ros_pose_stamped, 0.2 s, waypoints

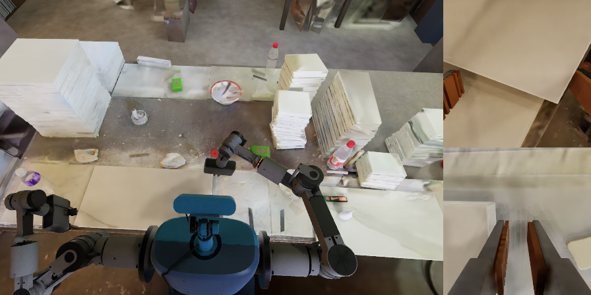R 405 -8 25, 14 14 -98, 0 -99 -14, 12. L 154 612 26, 7 -16 -99, -92 -38 0, 68. Camera -103 -46 1084, 53 2 -85, 4 -100 1
right_pose: {position: {x: 0.4053, y: -0.0080, z: 0.0251}, orientation: {x: -0.995, y: 0.006, z: -0.071, w: 0.069}}
right_gripper: {position: 0.0119}
left_pose: {position: {x: 0.1537, y: 0.6121, z: 0.0261}, orientation: {x: 0.828, y: -0.554, z: 0.073, w: 0.046}}
left_gripper: {position: 0.0680}

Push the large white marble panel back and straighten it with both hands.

right_pose: {position: {x: 0.4050, y: -0.0079, z: 0.0252}, orientation: {x: -0.995, y: 0.006, z: -0.071, w: 0.069}}
right_gripper: {position: 0.0122}
left_pose: {position: {x: 0.1521, y: 0.6140, z: 0.0261}, orientation: {x: 0.831, y: -0.550, z: 0.071, w: 0.047}}
left_gripper: {position: 0.0678}
